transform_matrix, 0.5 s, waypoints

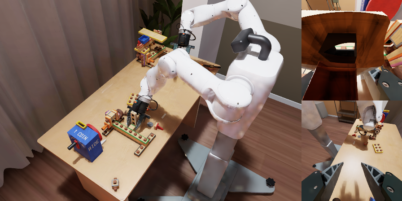R 421 -240 222, -20 66 -73, 95 30 1, 49. L 444 224 37, 0 71 -70, 100 0 0, 48. Camera -79 816 1036, 39 -58 -71, -83 -56 0
right matrix: -0.222 0.954 -0.199 0.421 0.691 0.298 0.658 -0.240 0.688 0.009 -0.726 0.222; gripper: 0.049
left matrix: 0.000 1.000 -0.002 0.444 0.703 0.001 0.711 0.224 0.711 -0.002 -0.703 0.037; gripper: 0.048

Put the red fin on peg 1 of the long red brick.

right matrix: -0.339 0.918 -0.208 0.412 0.693 0.393 0.605 -0.212 0.636 0.061 -0.769 0.209; gripper: 0.023
left matrix: 0.003 1.000 0.002 0.445 0.704 -0.004 0.710 0.207 0.710 -0.001 -0.704 0.055; gripper: 0.049
